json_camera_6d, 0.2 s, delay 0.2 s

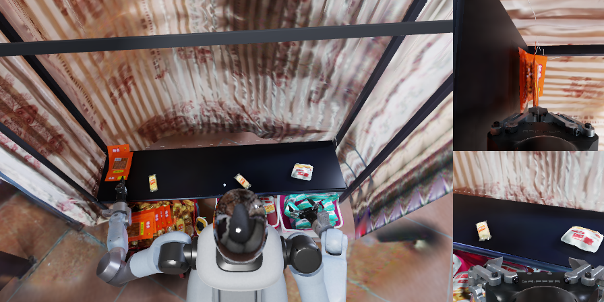R 357 254 1287, -25 -36 90, 95 -27 16, 103. L -619 157 1523, -19 -74 64, -5 -64 -76, 2. Camera 1424, -2 -52 -86
{"right": {"position": [0.357, 0.254, 1.287], "rotation": [-0.184, -0.895, -0.406, 0.950, -0.268, 0.162], "gripper": 0.103}, "left": {"position": [-0.619, 0.157, 1.523], "rotation": [-0.980, 0.180, -0.083, -0.054, -0.645, -0.763], "gripper": 0.002}}

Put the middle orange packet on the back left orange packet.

{"right": {"position": [0.357, 0.254, 1.287], "rotation": [-0.184, -0.895, -0.406, 0.950, -0.268, 0.162], "gripper": 0.103}, "left": {"position": [-0.630, 0.162, 1.535], "rotation": [-0.978, 0.188, -0.091, -0.053, -0.644, -0.763], "gripper": 0.000}}
